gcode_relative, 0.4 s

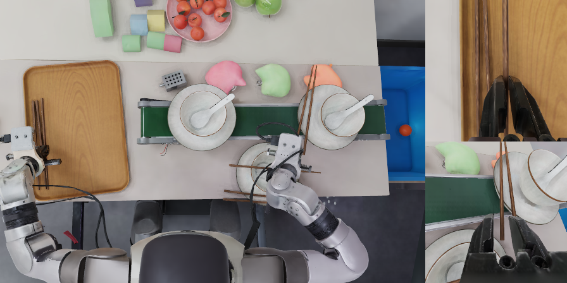R 254 -262 142, 68 -38 -63, -22 -92 33, 16. L 246 375 38, 47 5 -88, 12 -99 1, 5. Camera 162 1 934, 12 -8 -99, 0 -100 8

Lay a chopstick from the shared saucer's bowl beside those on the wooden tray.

T1 G91 G1 X0.0 Y0.0 Z0.0 A0.0 B0.0 C0.0 S16.9
T2 G91 G1 X0.3 Y0.2 Z-0.4 A0.0 B0.0 C0.0 S0.0
